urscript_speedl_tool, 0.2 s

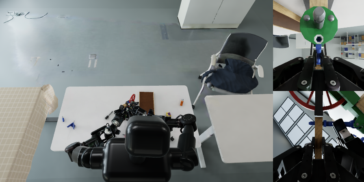R -57 1071 558, -79 18 59, -33 68 -65, 17. L -67 1128 555, 40 31 86, -91 -1 42, 10. Camera 1267, 1 84 54, 100 -2 0

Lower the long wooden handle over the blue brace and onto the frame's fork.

speedl(in_tool([-0.010, 0.008, 0.001, -0.01, -0.02, 0.00]), a=5) # right
rq_move(255) # right
speedl(in_tool([0.002, 0.001, 0.000, -0.01, 0.03, 0.02]), a=5) # left
rq_move(181) # left
